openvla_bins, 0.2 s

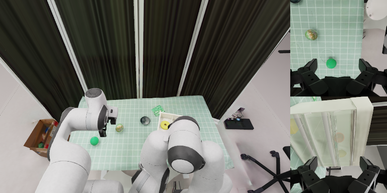R 134 358 992, 60 -56 57, 11 -65 -75, 85. L -233 191 903, -4 63 77, 2 77 -63, 85. Camera 1133, 2 -65 -76

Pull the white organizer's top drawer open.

126 130 132 128 126 117 255 128 128 128 128 128 128 255
